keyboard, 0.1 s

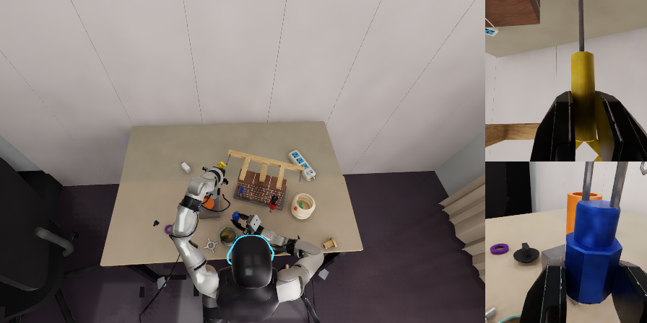R -5 1057 412, -86 0 50, 50 0 86, 31. L -64 877 541, 23 66 71, -95 -2 32, 16. Camera 1189, 2 83 56, 100 -3 0

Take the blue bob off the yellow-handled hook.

R> x31 L> d2 f2 s1 x16
